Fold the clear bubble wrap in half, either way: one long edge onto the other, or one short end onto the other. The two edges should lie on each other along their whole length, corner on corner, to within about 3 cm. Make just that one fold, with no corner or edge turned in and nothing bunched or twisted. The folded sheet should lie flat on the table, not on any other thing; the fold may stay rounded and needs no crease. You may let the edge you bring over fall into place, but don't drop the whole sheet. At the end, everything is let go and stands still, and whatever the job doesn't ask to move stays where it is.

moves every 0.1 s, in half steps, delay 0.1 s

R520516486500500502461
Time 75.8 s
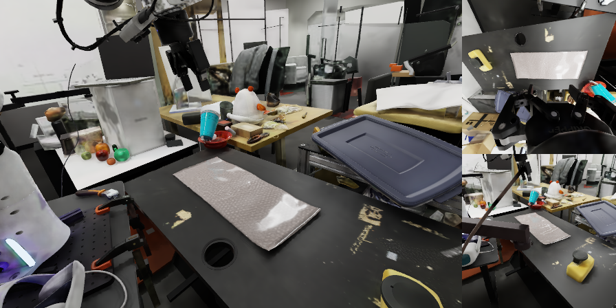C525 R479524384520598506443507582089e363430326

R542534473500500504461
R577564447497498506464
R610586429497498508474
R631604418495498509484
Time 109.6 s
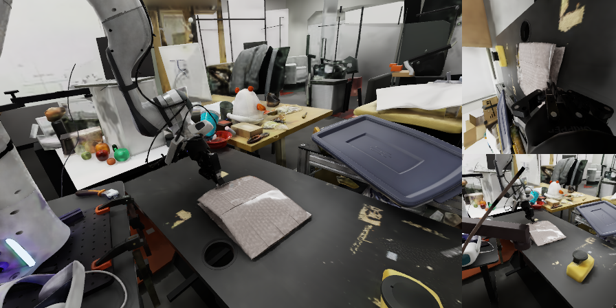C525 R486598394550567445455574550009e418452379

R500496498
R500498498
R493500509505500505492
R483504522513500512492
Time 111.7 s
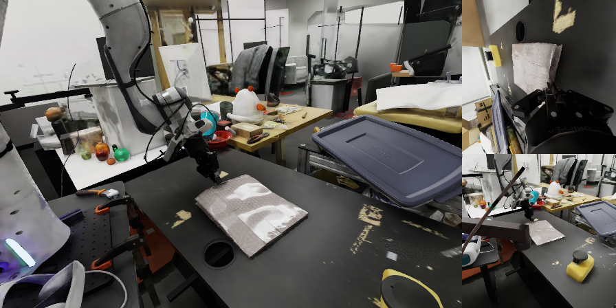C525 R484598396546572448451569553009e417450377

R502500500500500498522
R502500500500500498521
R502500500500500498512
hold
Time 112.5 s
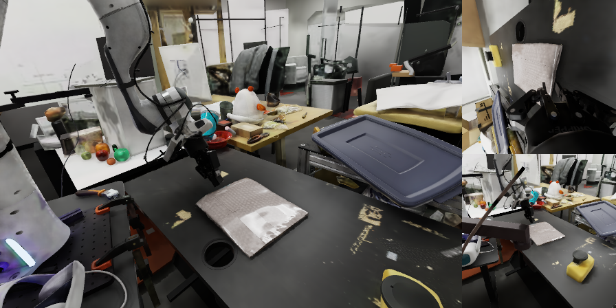C525 R484598396546572448452569553031e417450377

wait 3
R492490515505498505500
R480480528511498509500
R473446539520498519530
R465416540527500528530
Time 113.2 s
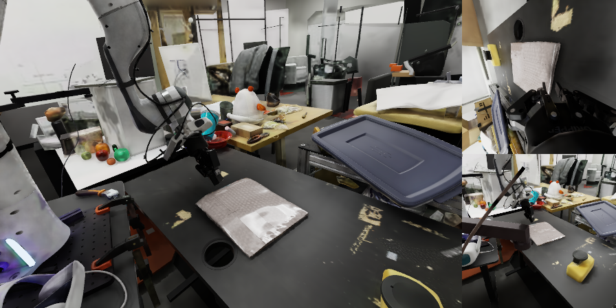C525 R483597399546574451451567555032e416449376

R470386529532500534527
R478368513534500535518
R484360496536498535508
R488362486536498535500
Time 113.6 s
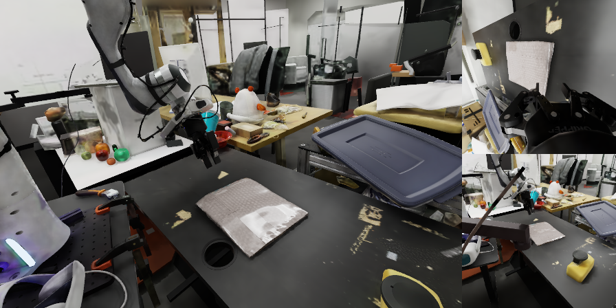C525 R481583405534586462443551564060e410440365

R486404486525498525500
R485444490516496516500
R482482500509496509500
R481504506505496507500
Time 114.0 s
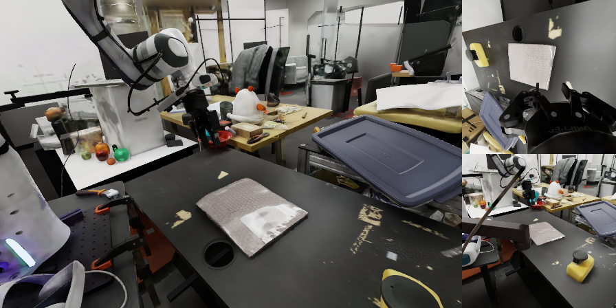C525 R481568402526593473439537569061e401433353

R485510508503498506500
R491508507503498506500
R497504506503500504500
R501502504
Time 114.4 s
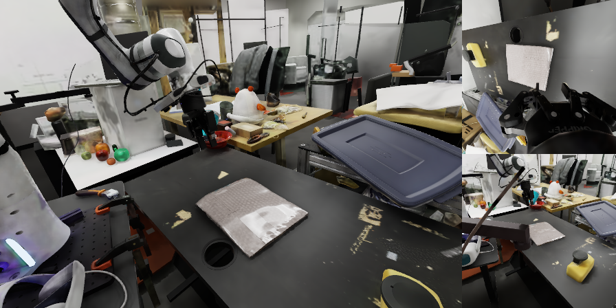C525 R479569403524594474437535569061e400432352

hold
hold
hold
hold
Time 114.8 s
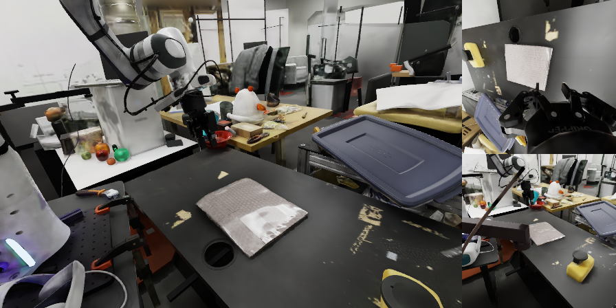C525 R479569403523594475437534570061e400432352

hold
hold
hold
hold
